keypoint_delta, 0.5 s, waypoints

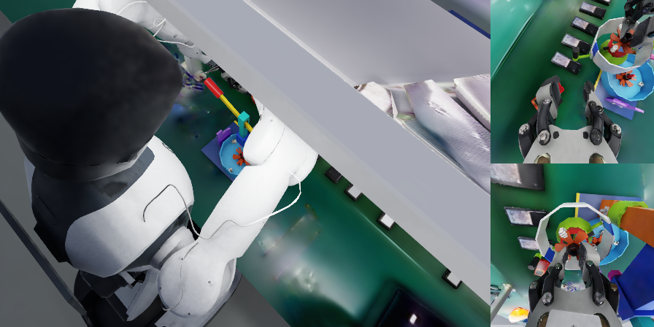R 92 994 465, 9 99 -10, -66 -2 -75, 21. L 22 972 641, 73 61 -30, -37 -2 -93, 41. Camera 1131, 0 94 35, 100 0 0

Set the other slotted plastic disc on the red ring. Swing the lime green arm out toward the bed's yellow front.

R498507498486499486515500517 L500500500498500496501500504
